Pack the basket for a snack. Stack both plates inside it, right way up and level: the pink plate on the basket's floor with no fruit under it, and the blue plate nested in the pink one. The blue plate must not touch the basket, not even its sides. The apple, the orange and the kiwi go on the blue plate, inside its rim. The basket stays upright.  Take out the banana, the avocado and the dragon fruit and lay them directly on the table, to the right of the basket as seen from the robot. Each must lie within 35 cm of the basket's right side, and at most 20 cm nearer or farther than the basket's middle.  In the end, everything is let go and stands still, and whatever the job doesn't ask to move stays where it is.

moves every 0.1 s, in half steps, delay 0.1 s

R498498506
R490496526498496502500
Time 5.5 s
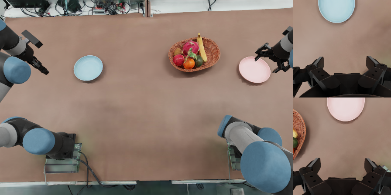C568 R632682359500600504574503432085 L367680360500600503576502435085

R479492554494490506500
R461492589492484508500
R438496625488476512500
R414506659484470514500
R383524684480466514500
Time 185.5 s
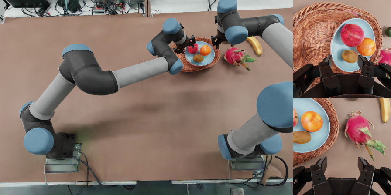C568 R603706405532595500594468494069 L558727417546588516582452531063

R500500500500500500516 L502458500500500500521
L502460500500500498508
L502462500
L502464500
L502466500
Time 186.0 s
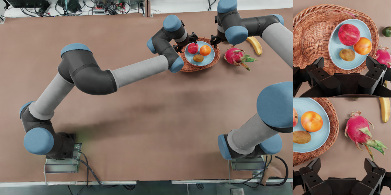C568 R603706405532595500594468494085 L558723417545588516582452531085

L502468500
L502470500
L502472500
L502474500
L502474500
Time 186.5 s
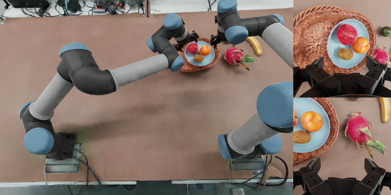C568 R603706405532595500594468494085 L558720417546587516582452531085

L502476500
L502476500
L502478500
L502478500
L502478500
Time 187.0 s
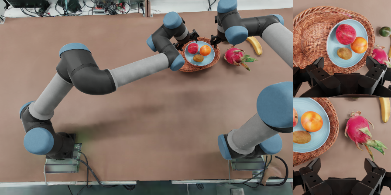C568 R603706405532595500594468494085 L558718417546587516582452531085

L500478500
L500478500
L500480500
L502480500
L502480500
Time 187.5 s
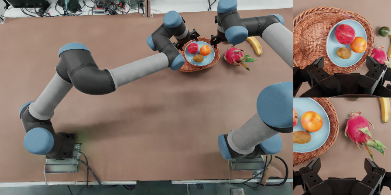C568 R603706405532595500594468494085 L558717417546587516582452531085

L502478500
L502480500
L502482500
L502484500
L502486500
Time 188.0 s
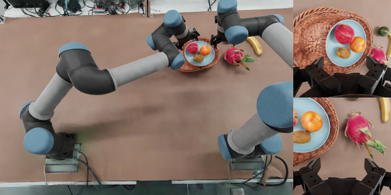C568 R603706405532595500594468494085 L558716417546587516582451531085

L500488500
L500492500
L500496500
hold
hold
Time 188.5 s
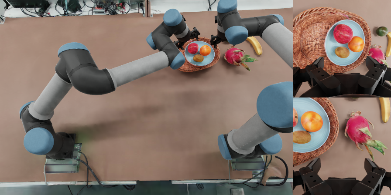C568 R603706405532595500594468494085 L558714417546587516581451531085

hold
hold
hold
hold
hold
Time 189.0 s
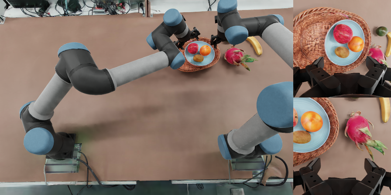C568 R603706405532595500594468494085 L558714417546587516581451531085

hold
hold
hold
hold
hold
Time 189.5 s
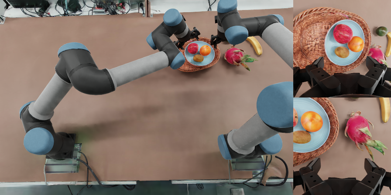C568 R603706405532595500594468494085 L558714417546587516581451531085

hold
hold
